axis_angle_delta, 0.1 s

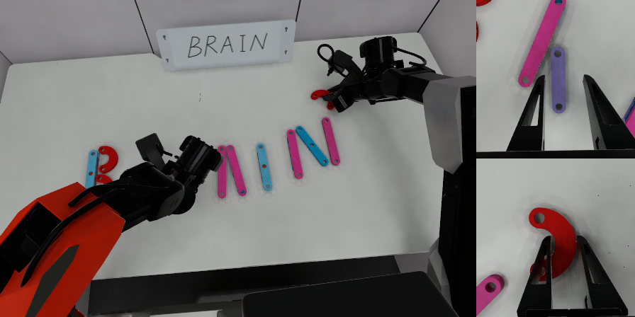R 528 -241 11, 44 44 -78, 72 -70 1, 23. L 314 183 66, 56 24 -79, 39 -92 -1, 36. Camera 61 52 712, 40 -4 -91, -10 -99 0

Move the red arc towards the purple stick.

right position: -0.2 -0.1 0.5; rotation: -0.12 0.99 -0.01 1.2; gripper: 0.9
left position: 0.1 0.0 0.1; rotation: -0.88 -0.28 0.38 0.6; gripper: 3.6
